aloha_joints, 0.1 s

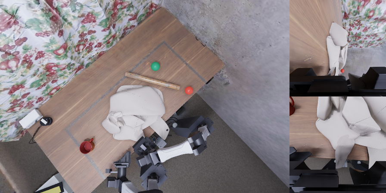R joints 69 120 97 -53 26 63, 197 146 49, 49 4 -87, 4 -100 -2, 74. L joints 43 88 30 -14 76 -18, 250 251 83, 71 -66 -24, 17 -17 97, 62. Camera 312 47 1230, 13 -12 -98, -69 -73 0
[0.746, 1.537, 0.530, -0.249, 1.320, -0.316, 0.84, 1.197, 2.096, 1.686, -0.919, 0.452, 1.104, 1.00]

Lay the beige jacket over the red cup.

[0.751, 1.582, 0.515, -0.271, 1.352, -0.258, 0.85, 1.197, 2.096, 1.686, -0.919, 0.452, 1.104, 1.00]
